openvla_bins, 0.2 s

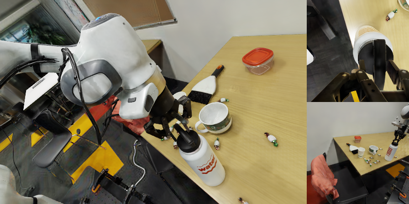R 74 87 501, 49 67 56, 81 -59 0, 40. Camera 647, -50 -66 -55

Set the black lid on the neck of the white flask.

128 127 128 128 128 128 116
